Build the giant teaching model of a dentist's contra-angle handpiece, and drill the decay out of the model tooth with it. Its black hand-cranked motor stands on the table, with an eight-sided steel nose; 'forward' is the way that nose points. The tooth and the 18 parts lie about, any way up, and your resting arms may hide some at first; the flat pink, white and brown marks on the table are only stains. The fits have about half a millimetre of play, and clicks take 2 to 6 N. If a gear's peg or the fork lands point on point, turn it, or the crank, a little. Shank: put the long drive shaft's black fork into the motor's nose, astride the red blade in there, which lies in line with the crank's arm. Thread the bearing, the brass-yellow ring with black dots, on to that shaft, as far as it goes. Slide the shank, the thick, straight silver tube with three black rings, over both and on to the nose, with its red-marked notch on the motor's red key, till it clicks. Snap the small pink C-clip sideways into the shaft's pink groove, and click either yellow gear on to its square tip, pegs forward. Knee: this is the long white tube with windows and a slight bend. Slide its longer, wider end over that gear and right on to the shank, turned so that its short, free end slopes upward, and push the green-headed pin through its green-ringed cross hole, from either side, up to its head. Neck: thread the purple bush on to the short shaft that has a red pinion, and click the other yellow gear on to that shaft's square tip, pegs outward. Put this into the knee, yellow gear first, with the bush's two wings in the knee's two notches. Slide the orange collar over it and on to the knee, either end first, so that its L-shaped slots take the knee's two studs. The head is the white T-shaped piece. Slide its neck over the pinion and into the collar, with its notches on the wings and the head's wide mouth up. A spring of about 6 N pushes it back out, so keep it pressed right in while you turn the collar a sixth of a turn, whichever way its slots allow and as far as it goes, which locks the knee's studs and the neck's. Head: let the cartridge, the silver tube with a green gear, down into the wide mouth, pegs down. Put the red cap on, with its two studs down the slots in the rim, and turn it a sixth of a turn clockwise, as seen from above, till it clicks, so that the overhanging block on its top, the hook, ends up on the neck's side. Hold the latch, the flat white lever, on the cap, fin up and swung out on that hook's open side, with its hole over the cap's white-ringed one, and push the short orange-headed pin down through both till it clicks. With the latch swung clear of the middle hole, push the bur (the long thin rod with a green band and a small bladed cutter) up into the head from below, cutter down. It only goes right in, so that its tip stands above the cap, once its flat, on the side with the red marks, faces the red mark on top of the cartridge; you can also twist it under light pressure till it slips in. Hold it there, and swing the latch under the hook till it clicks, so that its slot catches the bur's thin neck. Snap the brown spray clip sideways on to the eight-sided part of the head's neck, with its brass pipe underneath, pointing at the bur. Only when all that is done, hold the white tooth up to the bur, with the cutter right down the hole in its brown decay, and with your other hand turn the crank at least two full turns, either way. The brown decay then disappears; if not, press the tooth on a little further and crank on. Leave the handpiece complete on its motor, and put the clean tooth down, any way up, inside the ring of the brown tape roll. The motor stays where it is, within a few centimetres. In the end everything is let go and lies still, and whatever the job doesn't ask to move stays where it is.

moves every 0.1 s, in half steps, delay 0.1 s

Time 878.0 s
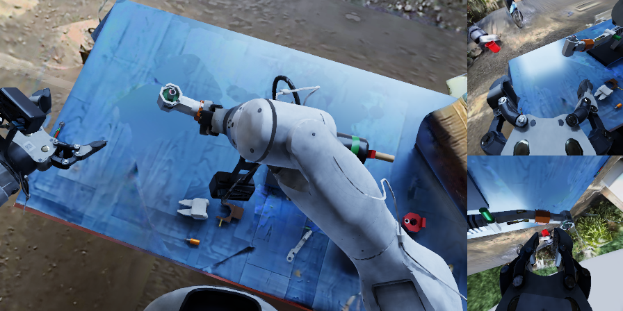C572 R497657316462582542409459499027e569644242 L433654324558531575575513436120e355606215

R602544421499500496500
R605544425
R607544428498504492500e595502411
R610544432495506489500e591486410
